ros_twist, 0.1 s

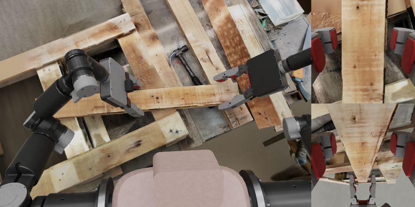R 416 -223 132, -3 65 -76, -100 -2 3, 106. L 406 110 129, 1 -35 -94, -100 -1 -1, 105. Camera 34 49 1213, 31 -1 -95, -5 -100 -1

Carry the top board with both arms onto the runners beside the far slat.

right_twist: {linear: {x: 0.007, y: -0.001, z: -0.014}, angular: {x: 0.00, y: 0.00, z: 0.00}}
right_gripper: {position: 0.106}
left_twist: {linear: {x: 0.001, y: -0.001, z: -0.017}, angular: {x: 0.00, y: 0.00, z: 0.00}}
left_gripper: {position: 0.106}
